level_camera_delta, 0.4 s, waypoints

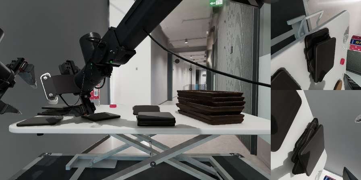R -209 45 522, -69 48 54, -39 -88 28, 88. L -324 41 505, 13 59 79, 15 -80 58, 88. Camera 107, 0 4 100, 100 0 0

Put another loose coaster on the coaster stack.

R496499497499500500500 L504507498498502499500
